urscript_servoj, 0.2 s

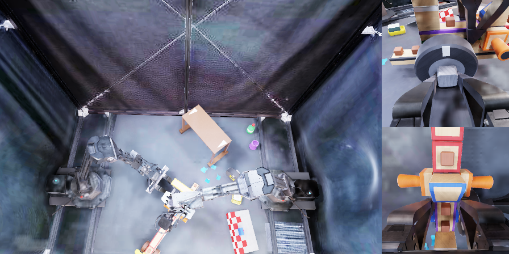R joints 10 33 -21 1 79 -45, -96 20 80, 0 -3 -100, 56 83 -3, 31. L joints 24 27 50 60 -72 -10, -19 56 46, -55 -81 -21, -83 56 -1, 26. Camera -228 6 1245, 42 -3 -91, 1 -100 3
servoj([0.1817, 0.5796, -0.3655, 0.0109, 1.3817, -0.7914]) # right
rq_move(126) # right
servoj([0.4194, 0.4767, 0.8722, 1.0512, -1.2512, -0.1828]) # left
rq_move(147) # left

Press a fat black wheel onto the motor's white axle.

servoj([0.1801, 0.5744, -0.3552, 0.0096, 1.3740, -0.7929]) # right
rq_move(63) # right
rq_move(204) # left
